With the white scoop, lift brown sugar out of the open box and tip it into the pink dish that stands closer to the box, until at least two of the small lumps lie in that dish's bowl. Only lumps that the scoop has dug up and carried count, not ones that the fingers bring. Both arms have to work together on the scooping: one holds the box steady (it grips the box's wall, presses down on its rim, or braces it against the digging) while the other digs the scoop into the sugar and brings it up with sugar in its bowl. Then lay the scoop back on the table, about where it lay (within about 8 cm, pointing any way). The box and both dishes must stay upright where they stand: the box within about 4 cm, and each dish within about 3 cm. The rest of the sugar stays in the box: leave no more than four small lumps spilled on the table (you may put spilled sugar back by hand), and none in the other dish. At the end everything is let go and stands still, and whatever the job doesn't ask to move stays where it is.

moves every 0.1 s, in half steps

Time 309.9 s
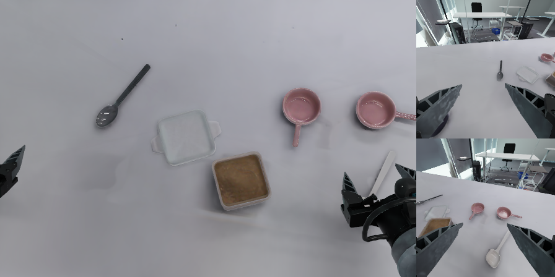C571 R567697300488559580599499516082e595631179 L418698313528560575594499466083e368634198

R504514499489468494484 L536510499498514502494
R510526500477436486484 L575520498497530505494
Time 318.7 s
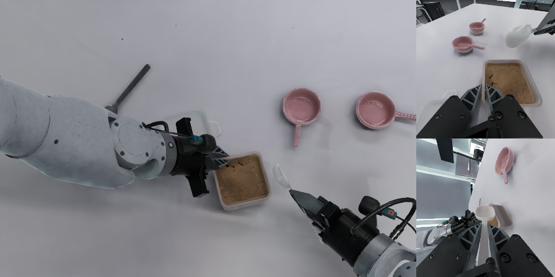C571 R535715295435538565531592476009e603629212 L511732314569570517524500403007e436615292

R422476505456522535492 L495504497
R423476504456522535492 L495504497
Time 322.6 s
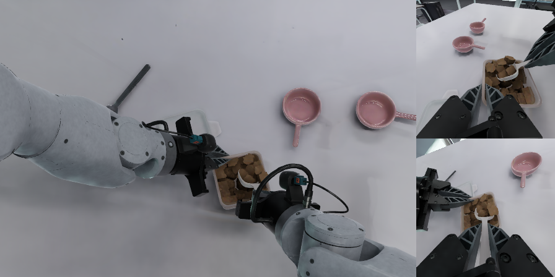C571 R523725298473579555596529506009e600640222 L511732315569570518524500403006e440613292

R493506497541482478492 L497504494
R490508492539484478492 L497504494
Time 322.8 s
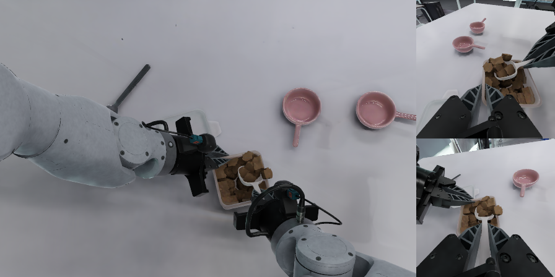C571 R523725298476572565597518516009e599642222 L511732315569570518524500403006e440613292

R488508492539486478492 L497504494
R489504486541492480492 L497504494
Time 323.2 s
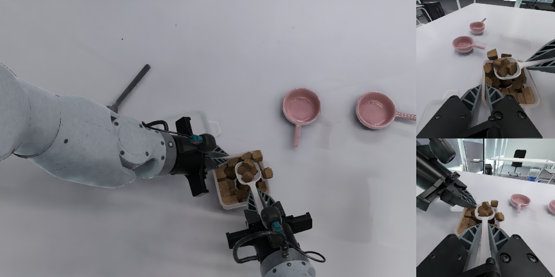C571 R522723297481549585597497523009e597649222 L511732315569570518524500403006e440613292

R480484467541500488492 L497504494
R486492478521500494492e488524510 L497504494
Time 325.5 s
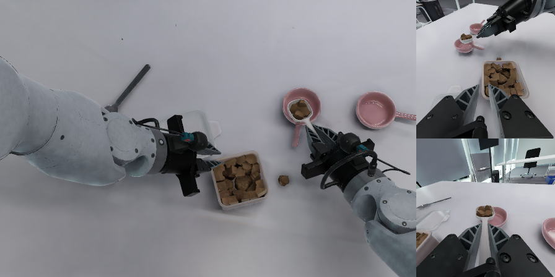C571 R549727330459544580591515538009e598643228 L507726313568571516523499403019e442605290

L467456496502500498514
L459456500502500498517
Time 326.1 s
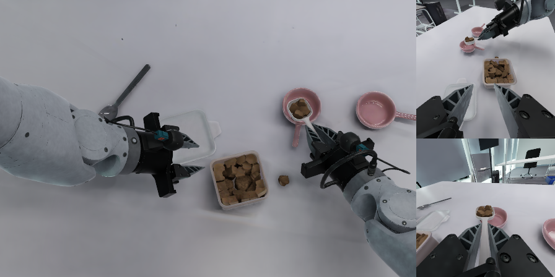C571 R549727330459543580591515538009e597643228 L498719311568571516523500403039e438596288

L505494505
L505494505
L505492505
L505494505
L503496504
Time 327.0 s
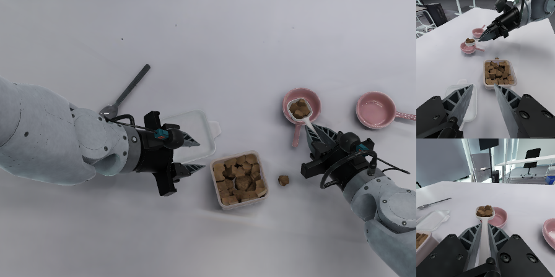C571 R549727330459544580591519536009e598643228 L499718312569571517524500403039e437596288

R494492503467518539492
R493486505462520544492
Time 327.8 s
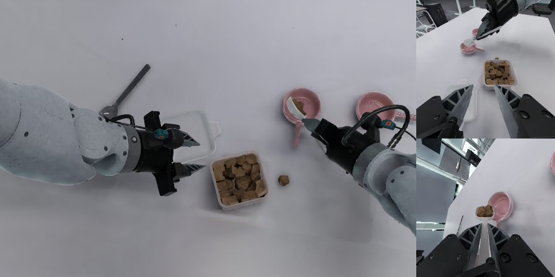C571 R546723331447555564558579480009e598642229 L499718312569571517524500403039e437596288

R500492512468526547492
R506500509470528546492
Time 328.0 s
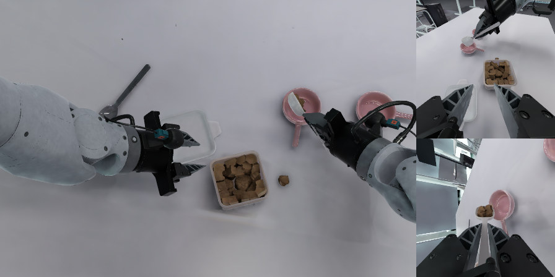C571 R547722333443553563540585466009e597643230 L499718312569571517524500403039e437596288

R508504509474530546492
R508504509474532546492
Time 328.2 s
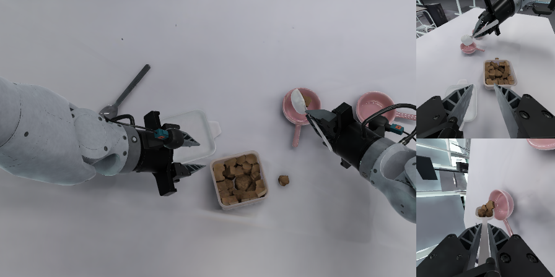C571 R548722334442549566520586454009e597644230 L499718312569571517524500403039e437596288

R505506507472532546492
R505504507472532546492
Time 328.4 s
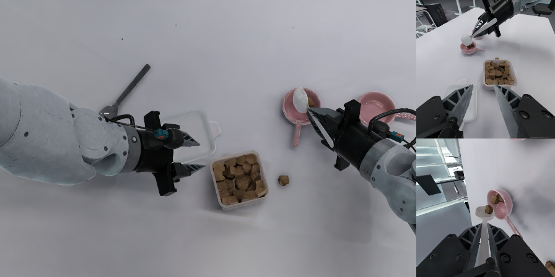C571 R548722335442545568498583444009e596646230 L499718312569571517524500403039e437596288

R503504507474532546492
R503504506474532546492
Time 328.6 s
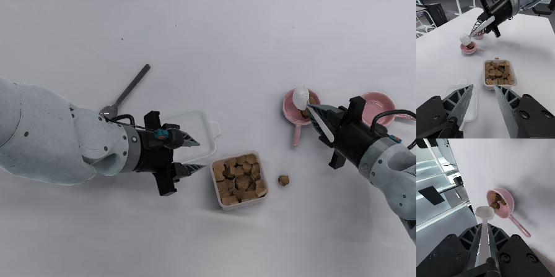C571 R548721337442543569485578439009e594651227 L499718312569571517524500403039e437596288

R509508502468540557492e404672400
R521518492472534546492e415636418
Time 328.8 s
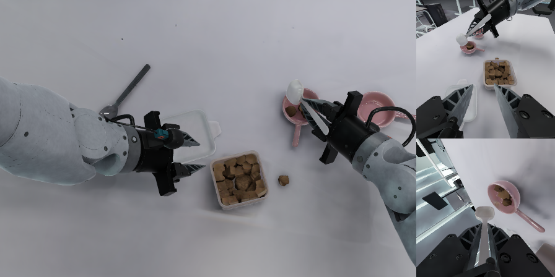C571 R545720339442541571473572436009e589661222 L499718312569571517524500403039e437596288

R532518484480526534492e437592437
R529522480489516518492e464548460
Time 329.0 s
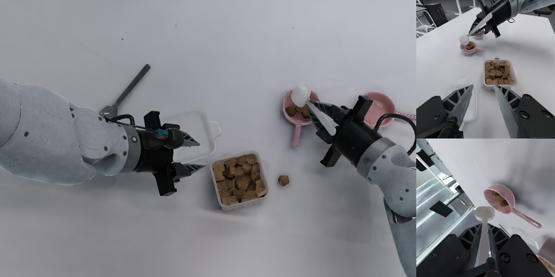C571 R549722338444539573461565435009e584669217 L499718312569571517524500403039e437596288

R508514490497506505492
R498502498
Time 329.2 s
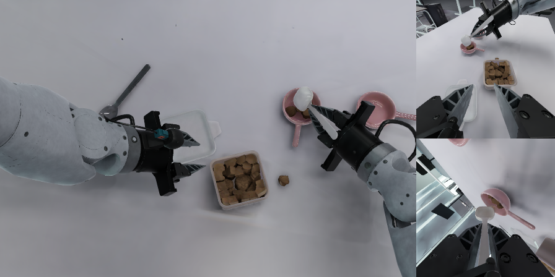C571 R550723337444539573459564435009e583670216 L499718312569571517524500403039e437596288

hold
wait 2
R501486496513492483492
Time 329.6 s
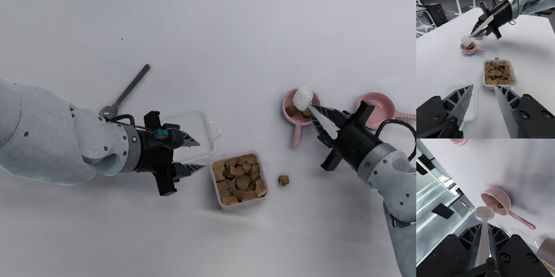C571 R550722337445539574461566436009e583670216 L499718312569571517524500403039e437596288

R505470493528484466492
R510468488533480461492
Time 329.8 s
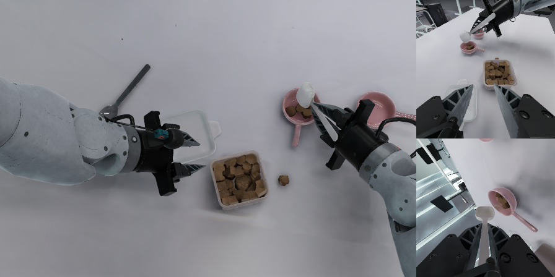C571 R550719337445538575475578442009e585668214 L499718312569571517524500403039e437596288

R515476483533480461492e512488479
R519488480531480461492e508490480
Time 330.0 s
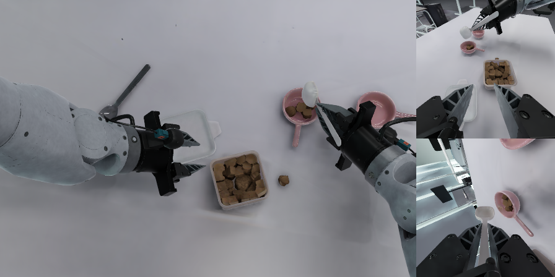C571 R552717335445537575491587451009e586667212 L499718312569571517524500403039e437596288

R519496480532482463492
R520504478532482463492
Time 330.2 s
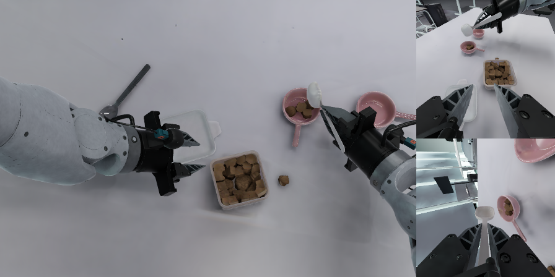C571 R554716333445534576507593463009e587666211 L499718312569571517524500403039e437596288

R522510477531482461492
R526516475531482461492
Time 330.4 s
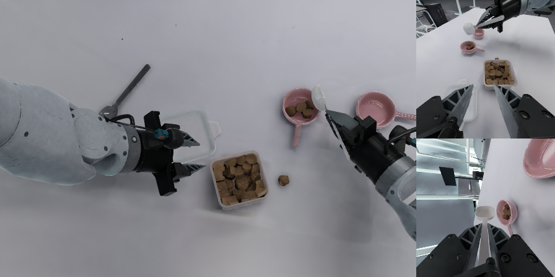C571 R556716331445532577523594476009e588665210 L499718312569571517524500403039e437596288

R525518473529482462492
R527520472529482462492
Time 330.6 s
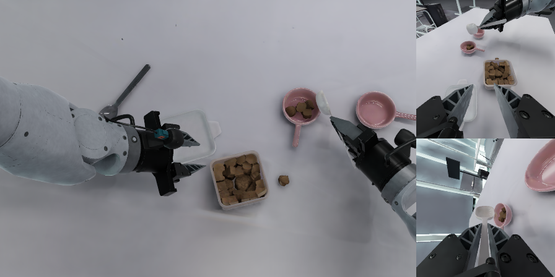C571 R558718329444531577537592490009e589664209 L499718312569571517524500403039e437596288

R529518472531482461492
R529520472531482461492
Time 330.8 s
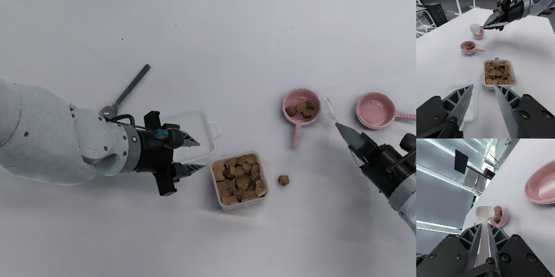C571 R561719326443529577550586504009e590663209 L499718312569571517524500403039e437596288

R527520472529482460492
R530518474529482460492e513482506
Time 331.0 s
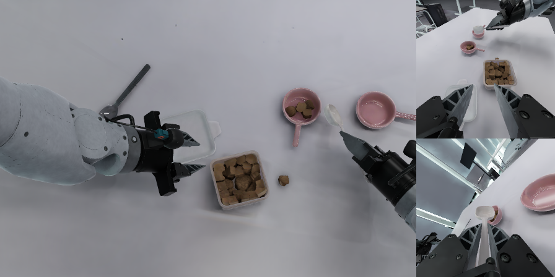C571 R563721323442529576562577518009e591661209 L499718312569571517524500403039e437596288

R530514476531482461492
R530516476531482461492
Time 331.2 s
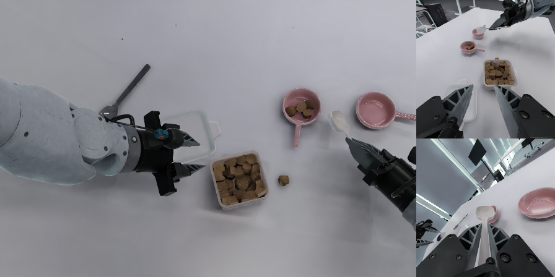C571 R566722321441528576570564531009e591660210 L499718312569571517524500403039e437596288

R528516476531482461492
R528516476531482461492
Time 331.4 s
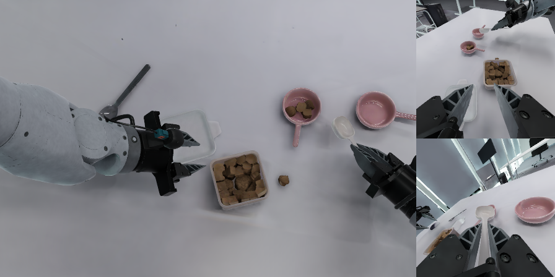C571 R569723318440527575576549544009e592660210 L499718312569571517524500403039e437596288

R530514476531482461492
R528514478533482461492
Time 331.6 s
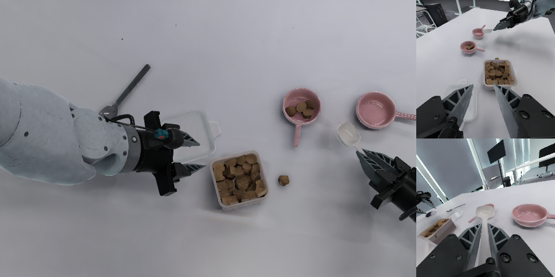C571 R571724316438527574578531554009e591660210 L499718312569571517524500403039e437596288

R525516481533484461492
R525524479528486466492
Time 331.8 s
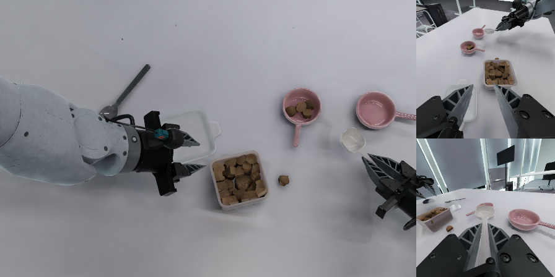C571 R574726314437526573578513562009e591661211 L499718312569571517524500403039e437596288

R524530477525486471492
R525548479513492483492
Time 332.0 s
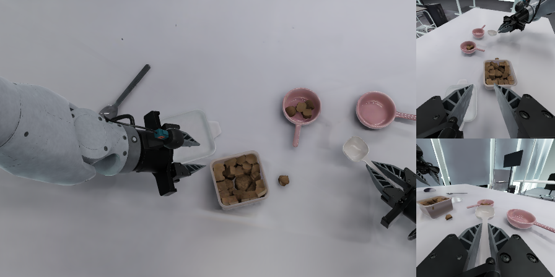C571 R577730311436526572575500566009e590663213 L499718312569571517524500403039e437596288

R521566484e469538542
R511556492
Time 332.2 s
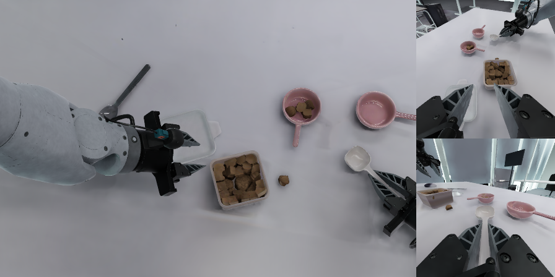C571 R579736309436527572575499566009e587666217 L499718312569571517524500403039e437596288

R503536504
R499512506
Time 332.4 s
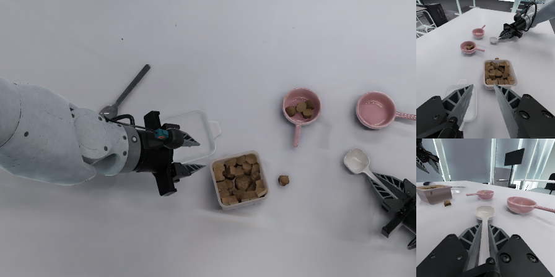C571 R579739309436527572575500566009e585668219 L499718312569571517524500403039e437596288

R499504504
hold
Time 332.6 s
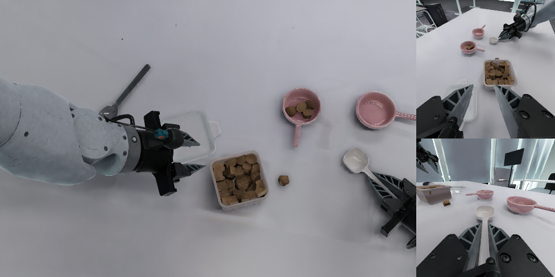C571 R579739309437527573575500566009e584669220 L499718312569571517524500403039e437596288

hold
hold
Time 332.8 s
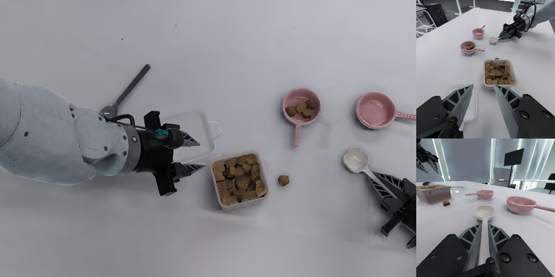C571 R579739309437527573575500566009e584669220 L499718312569571517524500403039e437596288

hold
R498500500500500500526
R498500500500500500526
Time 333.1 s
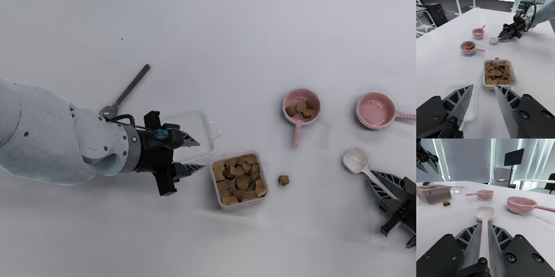C571 R579739309436527572575500566023e584669220 L499718312569571517524500403039e437596288

R500500500500500500518
hold
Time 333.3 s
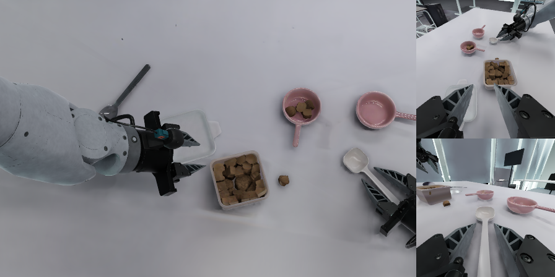C571 R579739309436527572575500566033e584669220 L499718312569571517524500403039e437596288

hold
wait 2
R500478500491500494500
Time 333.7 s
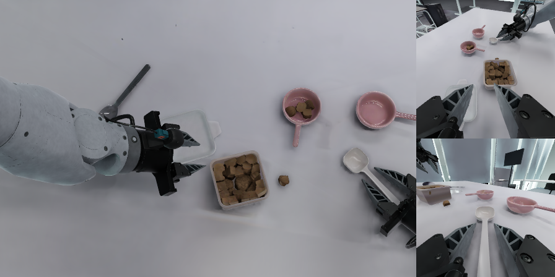C571 R579739310437528573576500565033e586667219 L499718312569571517524500403039e437596288

R500456498483500487500
R502438489478498480508
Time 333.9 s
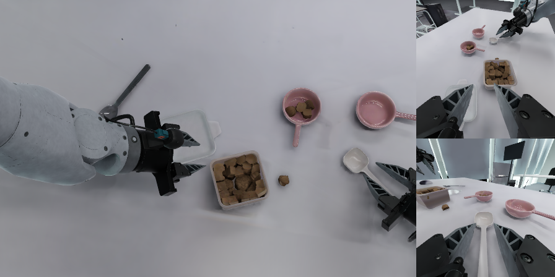C571 R578734311439536571576501565035e592660213 L499718312569571517524500403039e437596288

R504436487475496476508
R502432489475496474513
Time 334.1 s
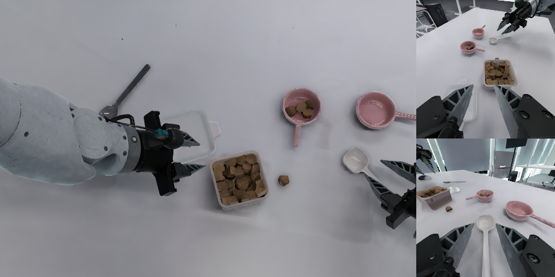C571 R578728309442547567576501565042e597649210 L499718312569571517524500403039e437596288

R505430495475498474509
R504454497485498485505
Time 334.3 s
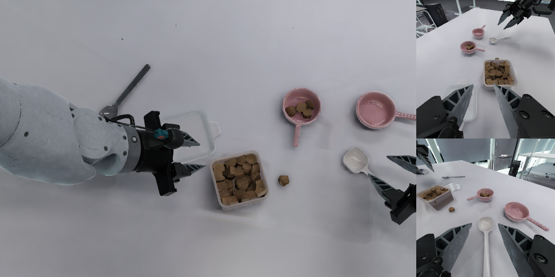C571 R579722309446557562576500565049e601639208 L499718312569571517524500403039e437596288

R504480499497498494500
hold
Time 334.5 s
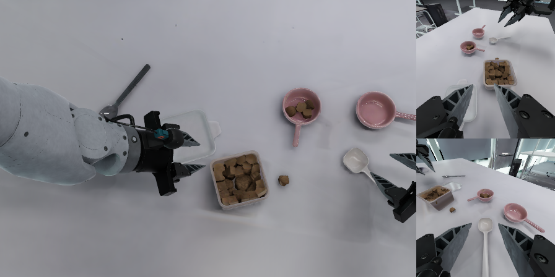C571 R579720309446558561575500566049e601637208 L499718312569571517524500403039e437596288

hold
hold
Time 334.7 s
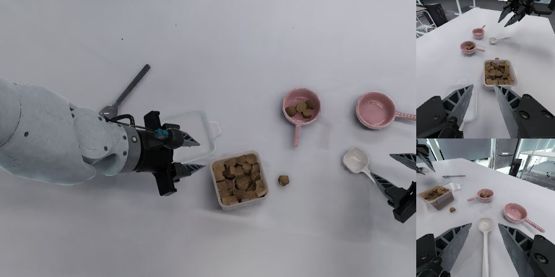C571 R579720309446558561575500566049e601637208 L499718312569571517524500403039e437596288

hold
hold
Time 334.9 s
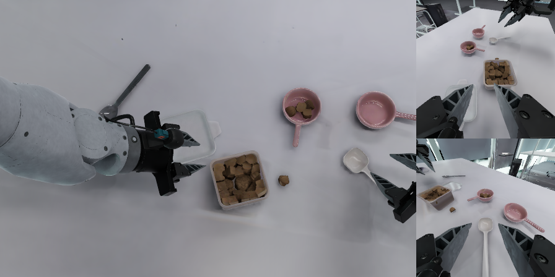C571 R579720309446558561575500566049e601637208 L499718312569571517524500403039e437596288

hold
hold
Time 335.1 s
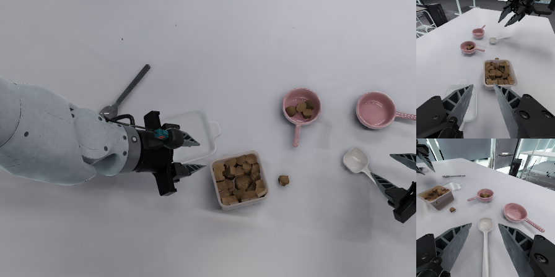C571 R579721309446558561575500566049e601637208 L499718312569571517524500403039e437596288

hold
hold
